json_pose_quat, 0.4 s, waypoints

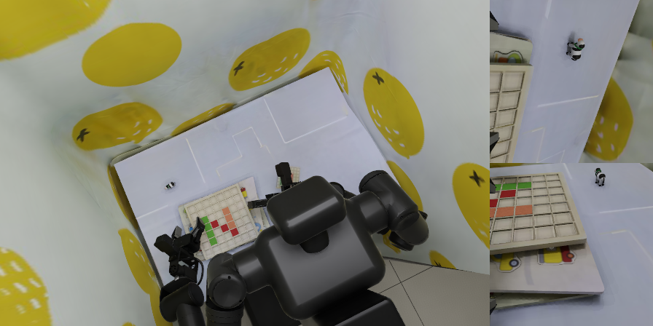R 167 48 86, 25 66 -70, -15 -69 -71, 90. L 211 301 86, 75 -33 -57, -5 -89 45, 90. Camera 67 142 1410, 19 -9 -98, -42 -91 0
{"right": {"position": [0.167, 0.048, 0.086], "rotation": [0.374, -0.916, 0.115, -0.089], "gripper": 0.090}, "left": {"position": [0.211, 0.301, 0.086], "rotation": [0.220, 0.882, 0.071, 0.409], "gripper": 0.090}}

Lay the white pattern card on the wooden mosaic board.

{"right": {"position": [0.194, 0.005, 0.078], "rotation": [0.261, -0.944, 0.154, -0.131]}, "left": {"position": [0.245, 0.304, 0.083], "rotation": [0.152, 0.902, 0.074, 0.398]}}
